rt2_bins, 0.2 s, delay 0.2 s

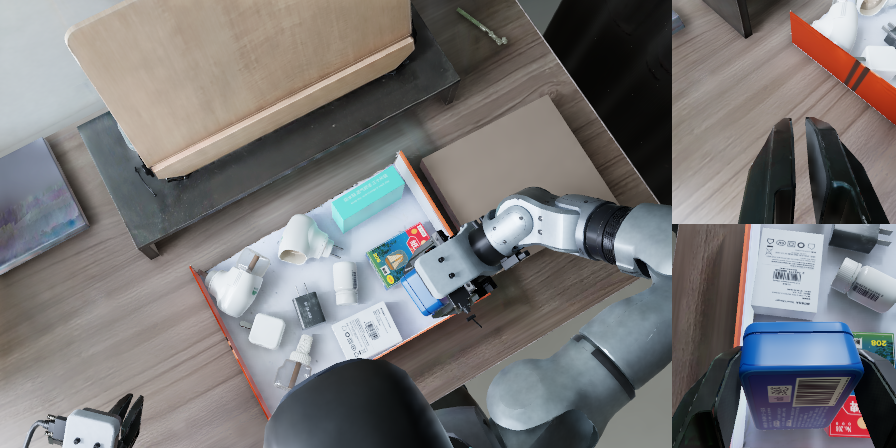R 169 -151 75, -4 65 -76, 100 5 -1, 56. L 204 210 114, 60 -56 -58, -68 -74 2, 7. Camera 90 13 975, 22 -11 -97, -46 -89 0

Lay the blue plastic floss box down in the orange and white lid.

0 128 130 124 102 127 127 102 128 128 128 128 128 128 235
